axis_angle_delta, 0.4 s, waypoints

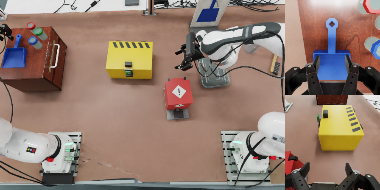R 455 -149 171, 7 70 -71, 99 -10 0, 88. L 550 762 303, 1 0 -100, -1 -100 0, 55. Camera -39 5 1038, 32 4 -95, -1 -100 -5

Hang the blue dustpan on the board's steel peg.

right position: 0.0 0.0 0.0; gripper: 8.8
left position: 0.8 0.1 -5.2; rotation: 0.34 0.94 0.07 0.5; gripper: 5.5
